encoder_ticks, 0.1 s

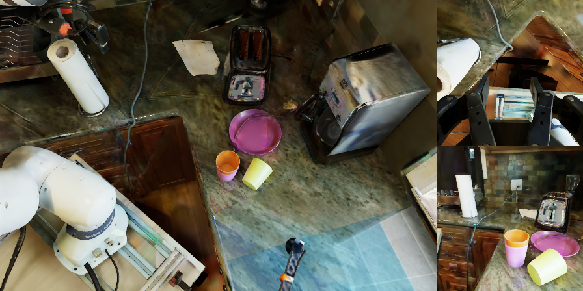R joints 13 -35 24 -138 7 109 23, 314 241 368, 9 -6 -99, 12 -99 7, 57. Camera 27 -413 1009, 36 29 -89, 63 -77 1
2196,1645,2317,475,2129,3285,2310,57

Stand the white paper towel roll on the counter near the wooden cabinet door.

2214,1688,2342,514,2156,3271,2323,58
